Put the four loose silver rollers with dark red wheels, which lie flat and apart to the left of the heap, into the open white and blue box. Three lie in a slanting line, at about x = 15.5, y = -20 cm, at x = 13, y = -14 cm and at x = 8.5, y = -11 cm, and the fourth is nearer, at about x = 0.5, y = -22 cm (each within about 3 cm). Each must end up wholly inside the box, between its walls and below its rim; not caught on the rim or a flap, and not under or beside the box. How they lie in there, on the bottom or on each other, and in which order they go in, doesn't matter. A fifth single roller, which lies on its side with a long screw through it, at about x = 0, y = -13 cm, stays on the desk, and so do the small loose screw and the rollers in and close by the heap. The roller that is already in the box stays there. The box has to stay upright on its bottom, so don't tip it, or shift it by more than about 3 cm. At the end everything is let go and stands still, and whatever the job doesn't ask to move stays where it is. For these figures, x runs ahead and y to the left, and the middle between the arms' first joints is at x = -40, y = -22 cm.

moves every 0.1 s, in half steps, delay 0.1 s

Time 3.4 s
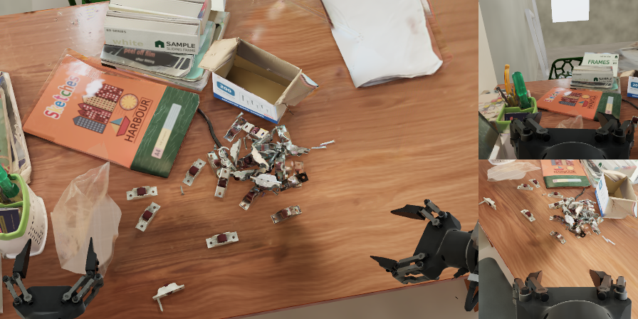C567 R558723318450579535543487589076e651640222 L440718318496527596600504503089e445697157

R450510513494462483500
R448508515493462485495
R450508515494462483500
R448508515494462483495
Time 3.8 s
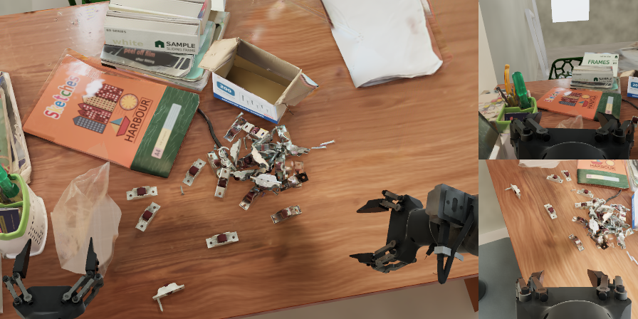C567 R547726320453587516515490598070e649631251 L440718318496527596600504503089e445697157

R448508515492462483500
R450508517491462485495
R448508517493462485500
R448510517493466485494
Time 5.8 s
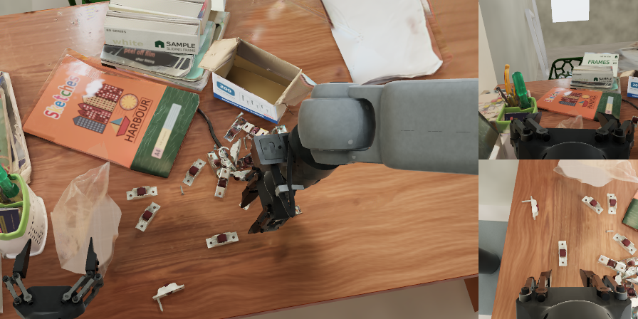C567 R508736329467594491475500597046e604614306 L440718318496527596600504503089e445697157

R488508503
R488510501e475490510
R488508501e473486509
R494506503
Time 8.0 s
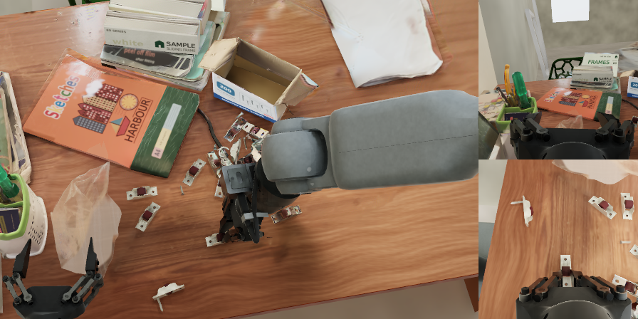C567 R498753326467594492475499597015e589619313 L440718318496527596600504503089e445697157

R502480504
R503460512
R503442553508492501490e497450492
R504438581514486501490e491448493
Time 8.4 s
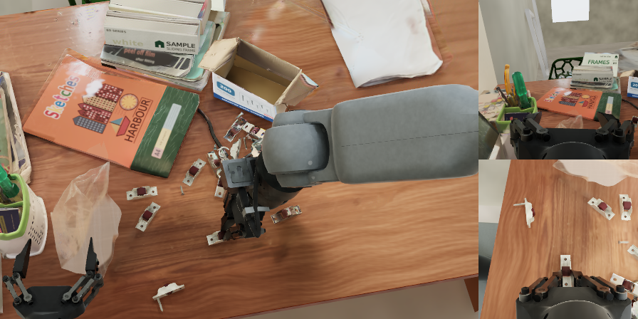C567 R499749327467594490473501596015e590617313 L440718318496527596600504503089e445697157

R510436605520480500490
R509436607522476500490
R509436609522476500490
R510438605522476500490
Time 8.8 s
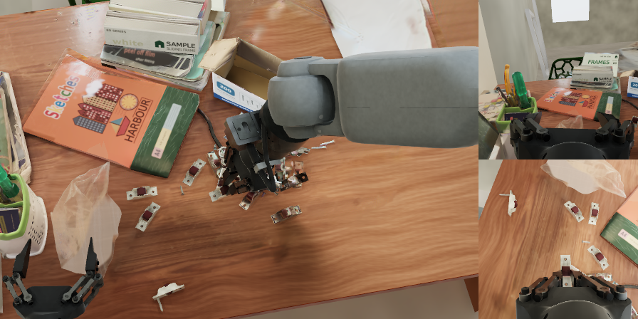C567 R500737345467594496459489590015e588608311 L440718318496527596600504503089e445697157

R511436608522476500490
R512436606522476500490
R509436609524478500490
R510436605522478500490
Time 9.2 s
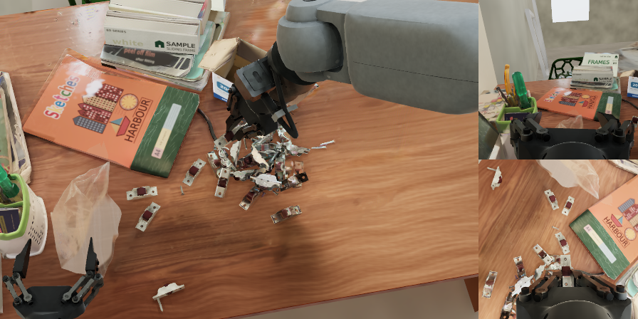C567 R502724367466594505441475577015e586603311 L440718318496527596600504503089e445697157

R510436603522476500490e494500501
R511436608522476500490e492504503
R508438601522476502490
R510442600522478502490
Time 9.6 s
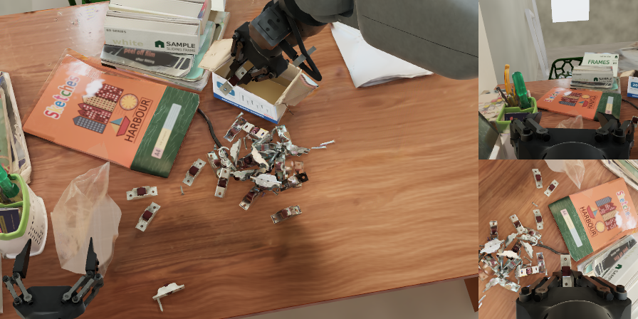C567 R504713384465593512430466562015e584603311 L440718318496527596600504503089e445697157

R506452581516484502490
R505462567510490501490
R501480534504496498490
R499494514
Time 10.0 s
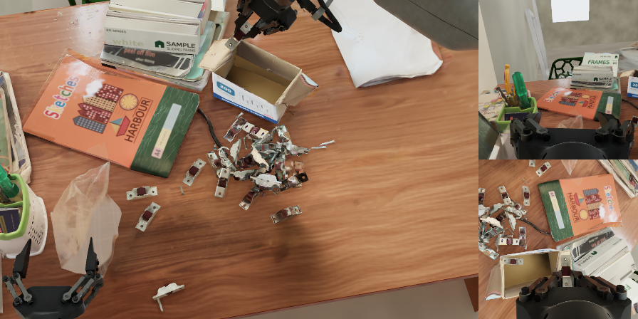C567 R505705398462591516424460551015e581604312 L440718318496527596600504503089e445697157

R496500500
hold
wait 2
R499518506
R499540510
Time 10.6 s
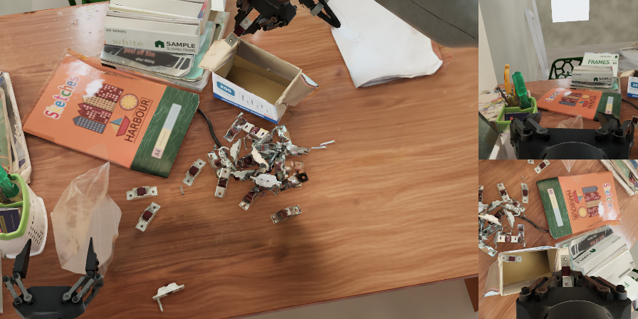C567 R505705399463591517424460551015e580605312 L440718318496527596600504503089e445697157

R499558510
R501562508
R501560508
R501558510
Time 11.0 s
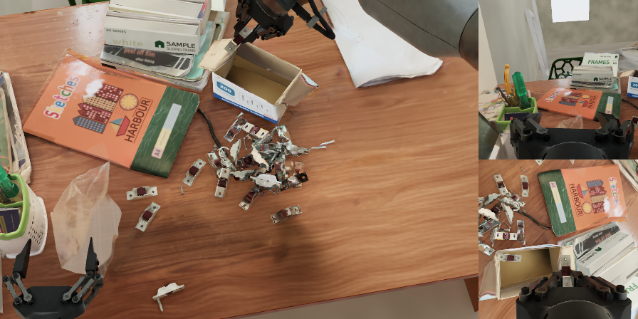C567 R505715401463591517424460551015e577611314 L440718318496527596600504503089e445697157

R501560508e493548509
R501560506e495550510
R498560504
R502560504
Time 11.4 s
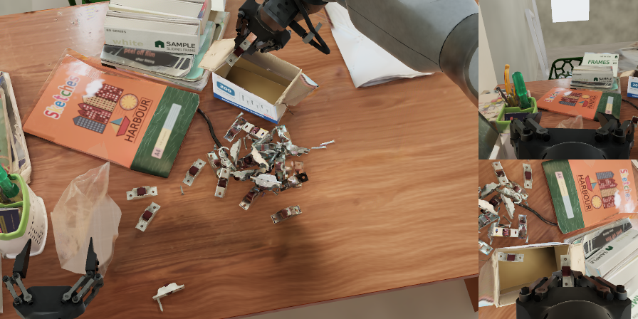C567 R505726403463591517424460551015e575620316 L440718318496527596600504503089e445697157

R498560502
R500560500
R500538500
R502532498
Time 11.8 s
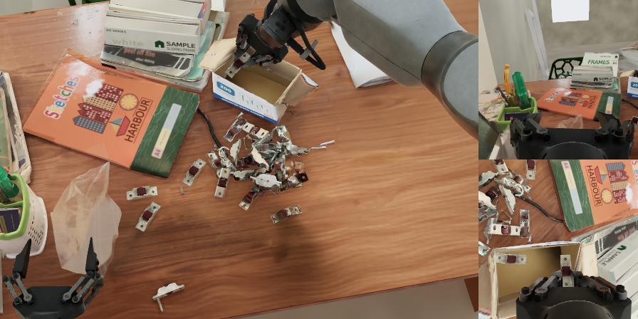C567 R505737403463591517424460551015e572627317 L440718318496527596600504503089e445697157

R500530502e502530500
R502536498e502534500
R500526498
R504518502
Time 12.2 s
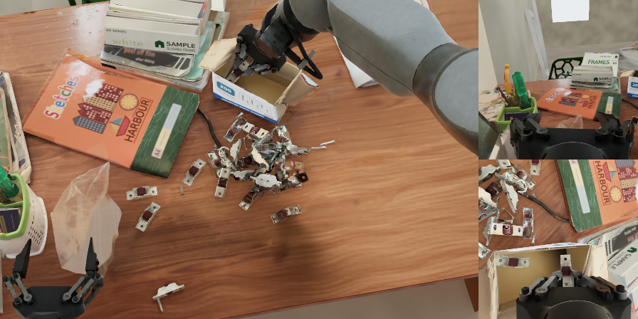C567 R505743403463592516424460551015e572632317 L440718318496527596600504503089e445697157

R502514502
R498516500
R498516500
R500514500
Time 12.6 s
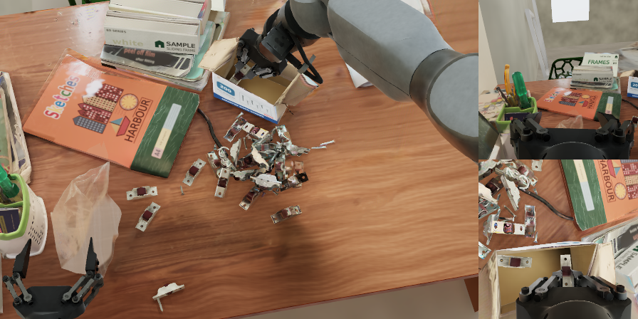C567 R505745403463591517424460551015e571634317 L440718318496527596600504503089e445697157

R500514500
R500512500e506518499
R500508500500500500516e506516499
R500504500500500502516
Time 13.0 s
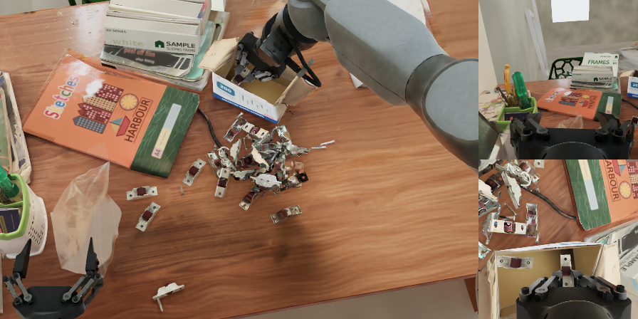C567 R505748403463591517424460551016e571637317 L440718318496527596600504503089e445697157

R506502503500500500514
R504500502
hold
hold
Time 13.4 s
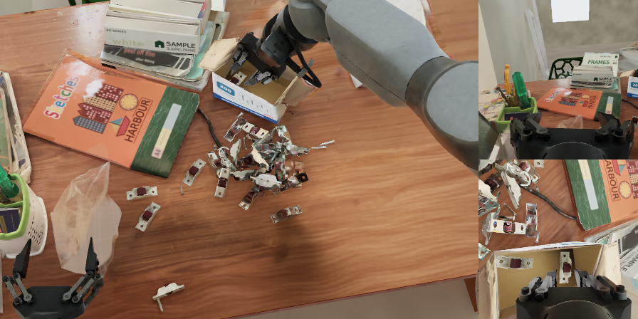C567 R505748404463591517424460551030e571637317 L440718318496527596600504503089e445697157

hold
R498472496
R497444494
R489408487
R484392478498500502500
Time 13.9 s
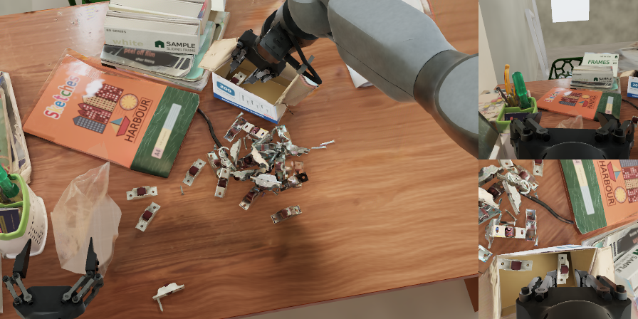C567 R504742402463592516424461551030e574633317 L440718318496527596600504503089e445697157

R478414464494498501500
R474442459492496499500
R473476449490496497500
R469488451492498499500
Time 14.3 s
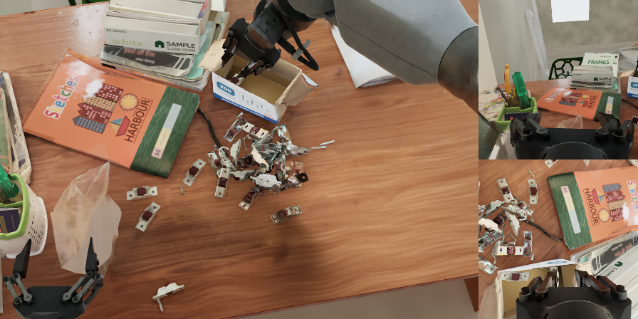C567 R500729394464593511423464552030e578623316 L440718318496527596600504503089e445697157

R467498446492496499500
R469502447492496499500
R469504449492496497500
R467506446492496497500
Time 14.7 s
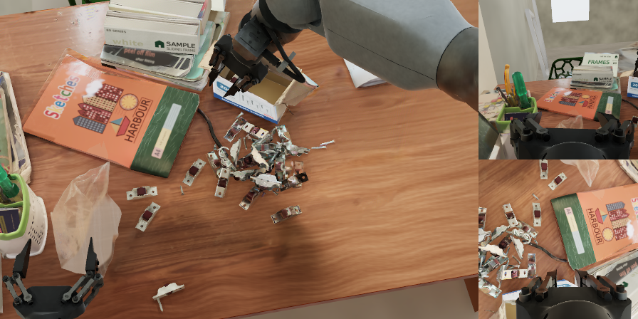C567 R495729384465593505422468553030e578621316 L440718318496527596600504503089e445697157

R465506446492496499500e496506502
R469506447490496499500e496508502
R469508447490498499500
R469510447490498497500
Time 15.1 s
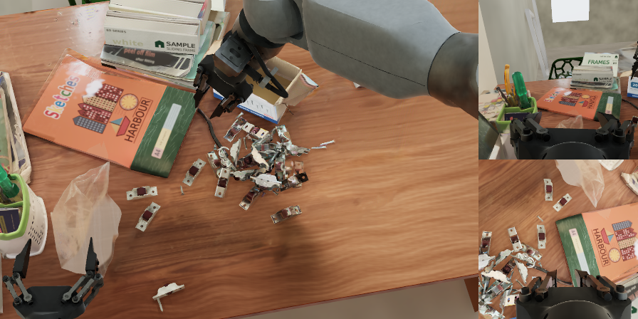C567 R489730374466594499421472554030e576622316 L440718318496527596600504503089e445697157

R468510442490496499500
R468510442492496499500
R472510443490496497500
R470510443490496497500
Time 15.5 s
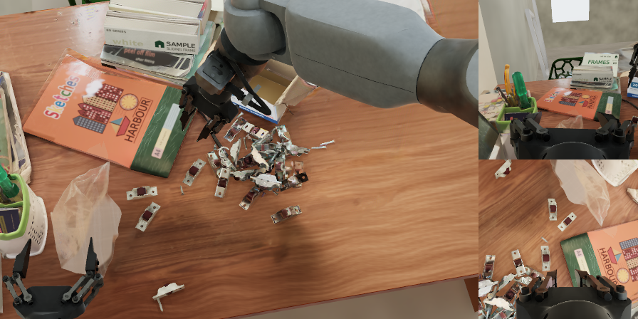C567 R484732364467594492420476555030e574622317 L440718318496527596600504503089e445697157

R467510446492496499500
R468510442490496499500e490518503
R470512443490496497500e490520503
R467512444490496499500
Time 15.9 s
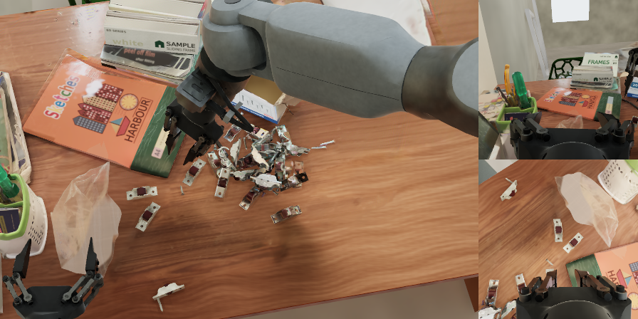C567 R478734354468594485418481555030e572624317 L440718318496527596600504503089e445697157

R480508464494496499500
R483510470
R483512470496500500500
R480514464494498499500
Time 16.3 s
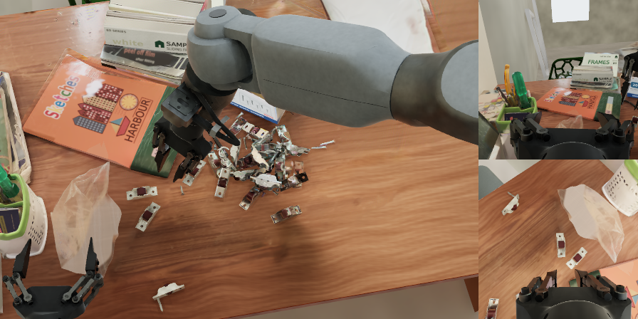C567 R474736347469593482418483554030e570626317 L440718318496527596600504503089e445697157

R486508479
R489508485
R489510487e502520500
R490512483e502524500
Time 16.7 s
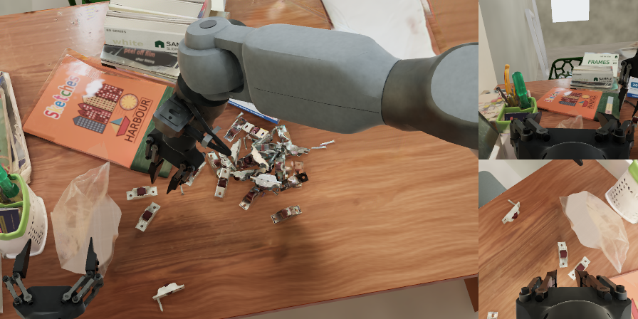C567 R472738343470593480417485554030e568627317 L440718318496527596600504503089e445697157

R490510483
R495508489
R493508491
R491508487
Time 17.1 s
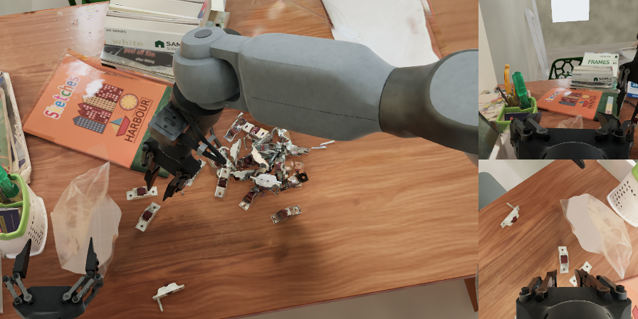C567 R470739341469593479417485554030e568630318 L440718318496527596600504503089e445697157

R493506489
R497504494e500514500
Re502514500
hold
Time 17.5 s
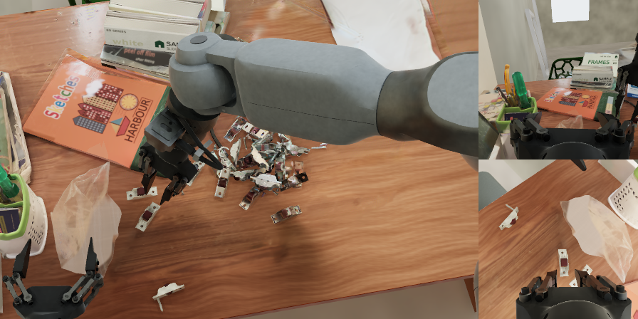C567 R469740340469593480417485554030e568631318 L440718318496527596600504503089e445697157

hold
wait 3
R494518495
R489534491
R485546484
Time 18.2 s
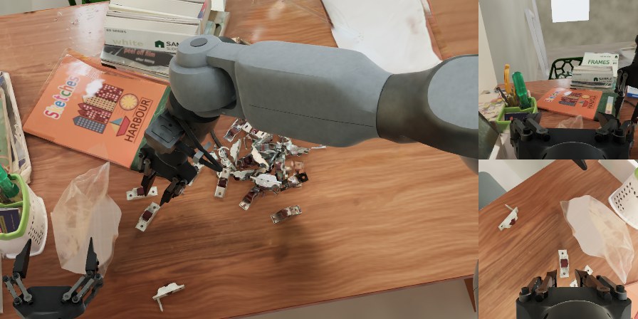C567 R469743339469593480417485554030e567634317 L440718318496527596600504503089e445697157

R483548484
R485542488
R485538490
R490522495500500500470e490528497
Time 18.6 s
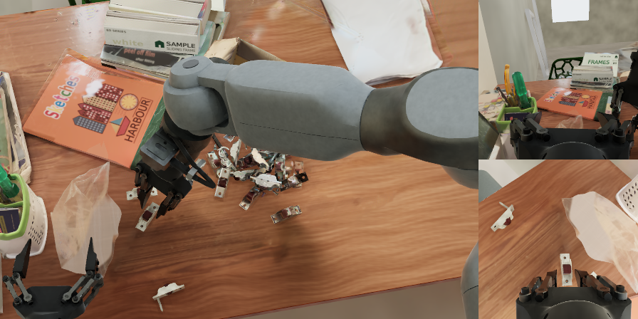C567 R466750337469593479417485554030e565638317 L440718318496527596600504503089e445697157

R494510495498498500470e496520498
R494500497498500500480
R498500504500500500485
R496500498500500500485
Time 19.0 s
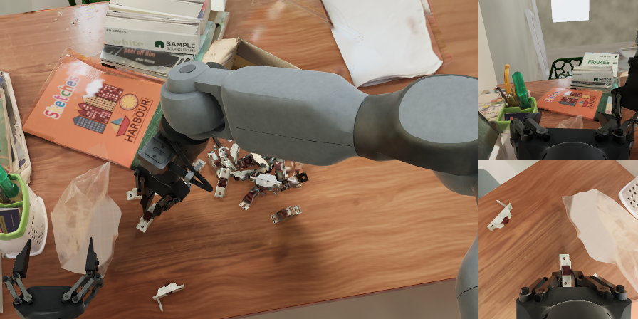C567 R466752336470593479417485554016e564640317 L440718318496527596600504503089e445697157

R498500500500500500485
R502480504
R505460509
R522442540504502500490
R541438568508502501490
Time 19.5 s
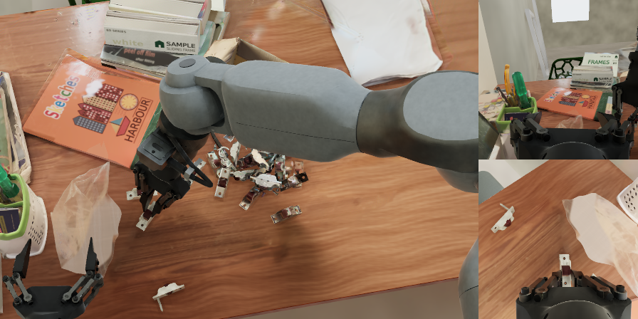C567 R467748337470593479417486553016e565638317 L440718318496527596600504503089e445697157

R554436584510504499490
R555436590512504499490e542470498
R555436590514504499490e540472498
R555436590514506499490
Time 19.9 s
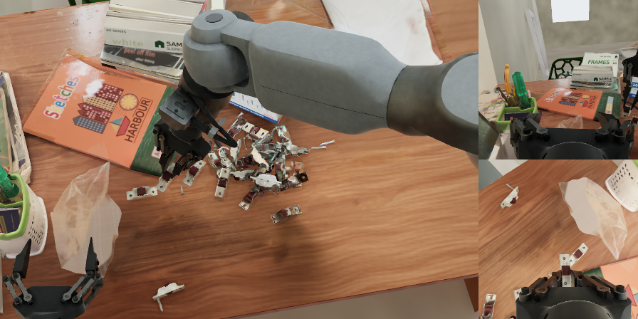C567 R476737351471595485417483553016e572632317 L440718318496527596600504503089e445697157

R557436588514504499490
R557436590514504499490
R557436590514506497490
R557436588514506497490
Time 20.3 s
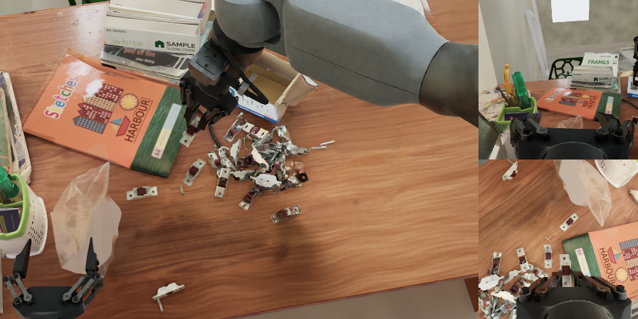C567 R488724369472596495418479553016e578625316 L440718318496527596600504503089e445697157

R558436586514504499490
R559436588514504499490
R558438586512506497490
R556438584512506497490
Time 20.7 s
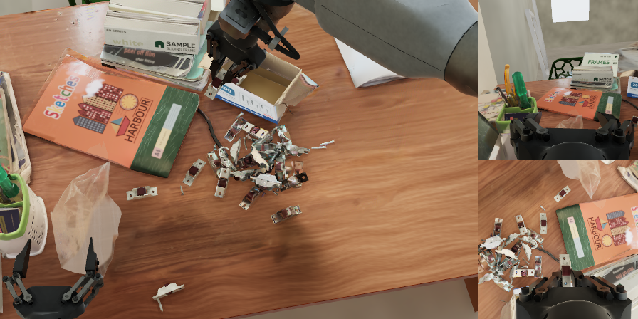C567 R498714383473596503419475553016e580621316 L440718318496527596600504503089e445697157

R543450569510504499490
R533460554508502501490
R519478530
R507488513
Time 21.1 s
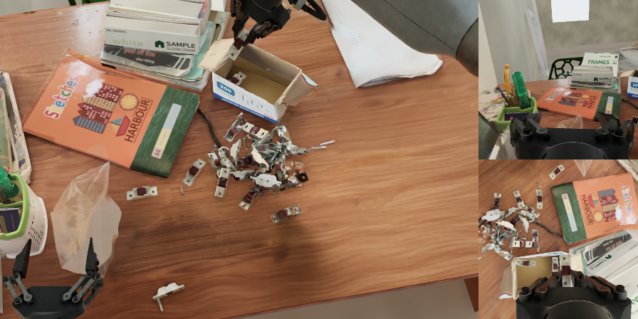C567 R506706395473596509419473553016e581618315 L440718318496527596600504503089e445697157

R500494502
R500494502
R500494502
R500496502
hold
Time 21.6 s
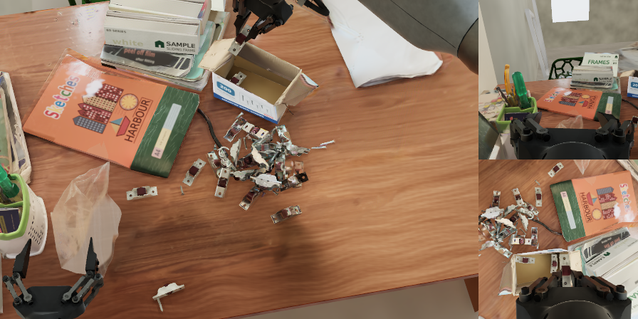C567 R506705396473596509420473553016e580619315 L440718318496527596600504503089e445697157

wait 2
R501520506
R505540511
R507558511
R507564509500500502490
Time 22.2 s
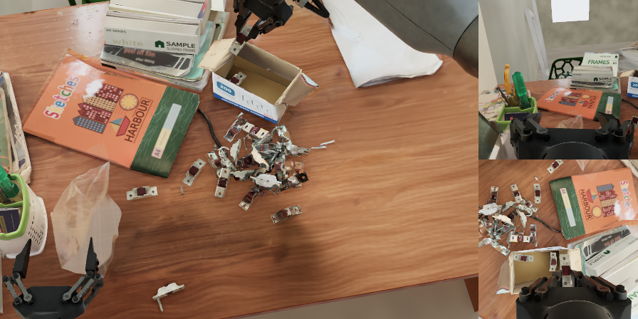C567 R507709398473596510420472552016e580620316 L440718318496527596600504503089e445697157

R505564509
R509564507
R507564509
R506564505500502500490
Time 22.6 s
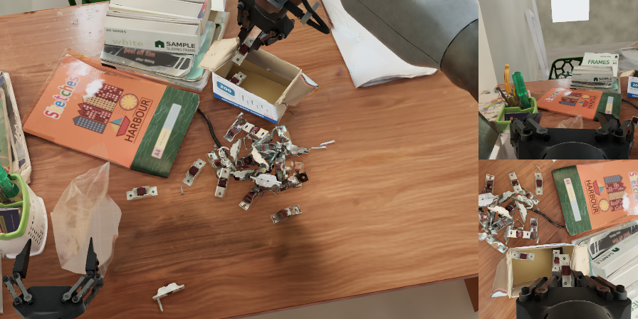C567 R508720400472595511420471552016e578626316 L440718318496527596600504503089e445697157

R504564502
R504564500500500502490
R502564500
R504564498
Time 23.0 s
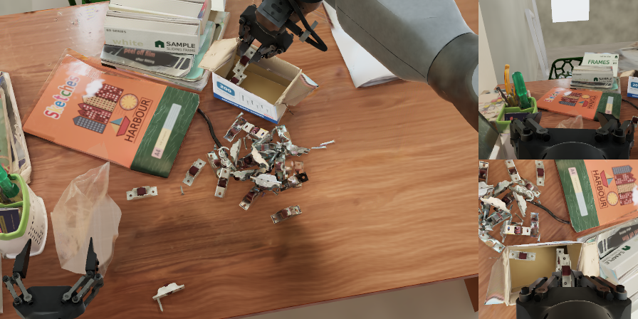C567 R508731402471595512420469552016e576632317 L440718318496527596600504503089e445697157

R502542496
R500538496
R500536498
R500542496
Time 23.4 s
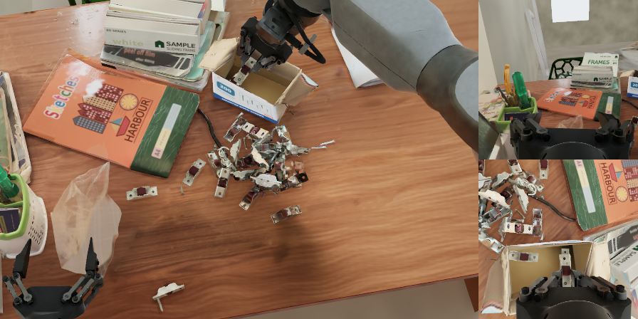C567 R508738402471595511420469552016e574636317 L440718318496527596600504503089e445697157

R500530496
R500524496
R500520498
R500522498
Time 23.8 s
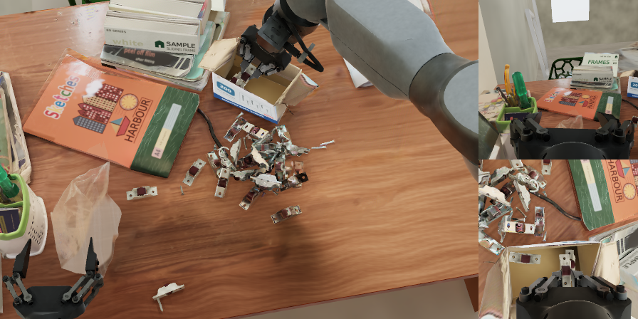C567 R508744402471595511420469552016e572640317 L440718318496527596600504503089e445697157

R500520498
R500520496
R500520496
R500516496
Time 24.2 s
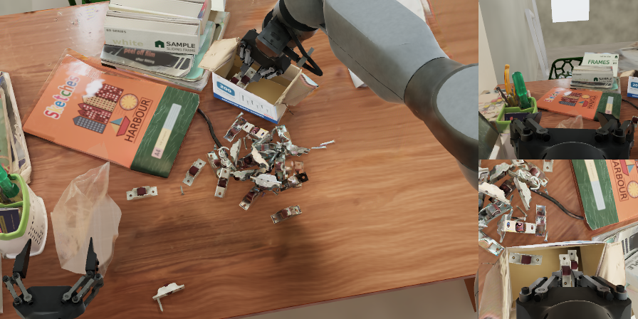C567 R508746402471595511420469552016e572641317 L440718318496527596600504503089e445697157

R500512498500500500515
R500510498500500500515
R502508498500500500513
R500506498
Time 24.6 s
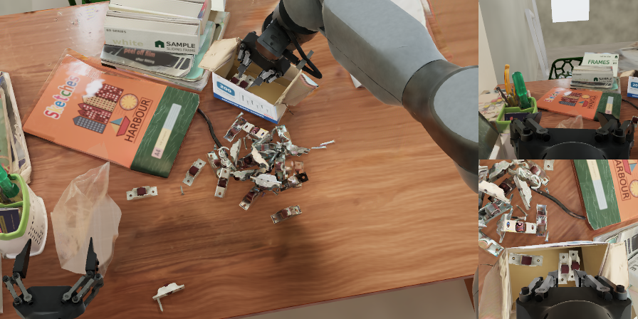C567 R508747402471595512421469552030e571642317 L440718318496527596600504503089e445697157

R500506498
R502506496
R502506496
R500504498
hold
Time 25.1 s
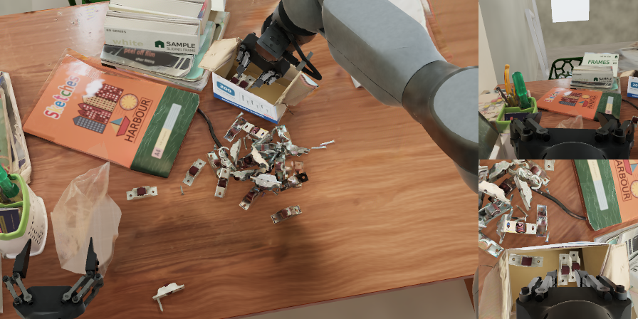C567 R508748401471595511420469552030e571642317 L440718318496527596600504503089e445697157

hold
hold
hold
R498472496
R495444491
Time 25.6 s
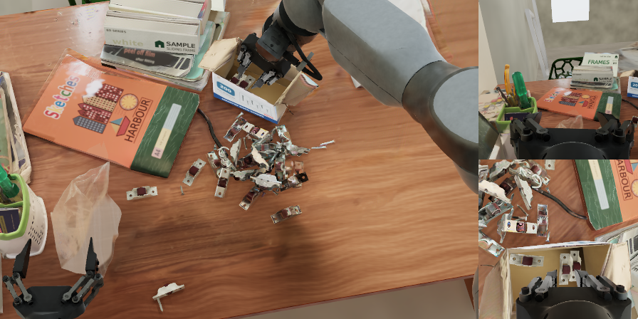C567 R508748401471595511420470552030e572641317 L440718318496527596600504503089e445697157

R490408483500500498500
R484392474498500496500
R474414463499498494500
R472446459499498492500
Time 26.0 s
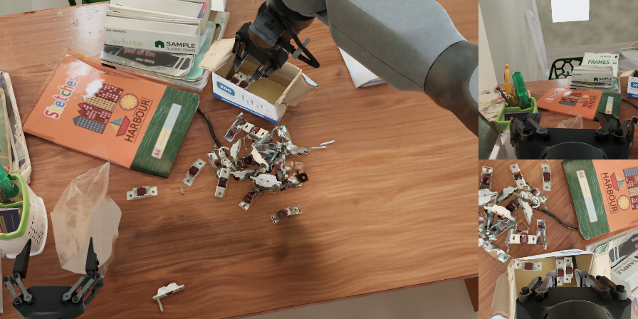C567 R506733396474596510420473553030e577632317 L440718318496527596600504503089e445697157

R471478447497496492500
R471492447497496492500
R471502447497498492500
R469506445497498492500
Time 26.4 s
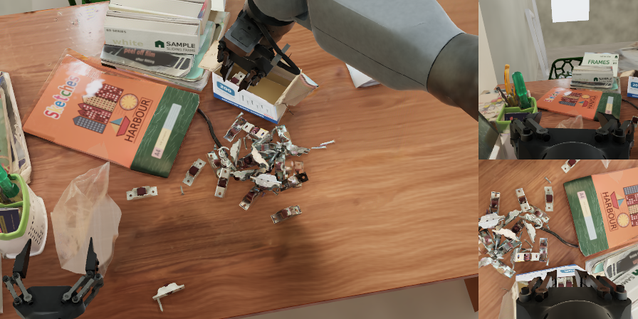C567 R502729387480598508418479553030e577626317 L440718318496527596600504503089e445697157

R467508444497496492500
R467508444497496492500
R469508445497498492500
R469508445497498490500
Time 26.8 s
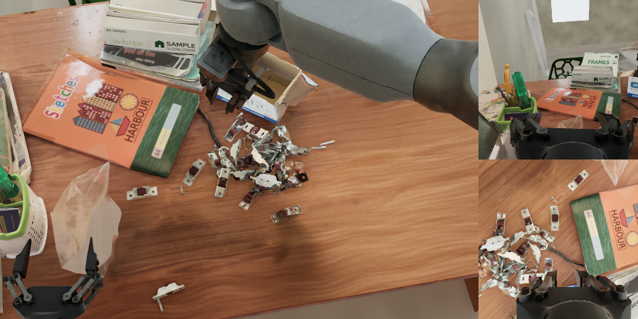C567 R495732375487599506416486553030e574625317 L440718318496527596600504503089e445697157

R469508445497496490500
R467508444497496492500
R479504466
R483508472498498496500
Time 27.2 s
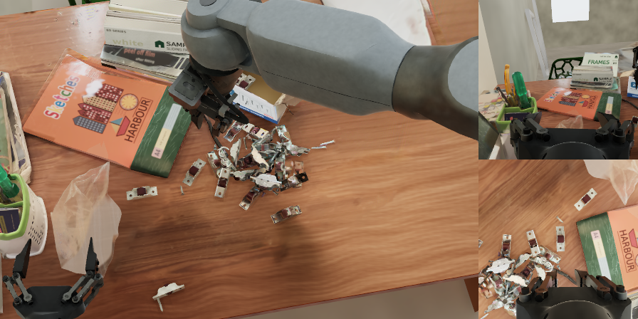C567 R491734367492600504415491552030e570624317 L440718318496527596600504503089e445697157

R485512472499500494500
R480514464499498494500e484514500
R486508475e494514501
R488510481
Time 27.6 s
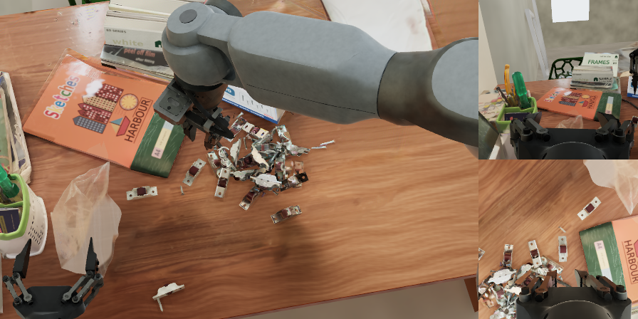C567 R488736362496600504415494552030e567625317 L440718318496527596600504503089e445697157

R491510487
R491512485
R491510487
R493510487
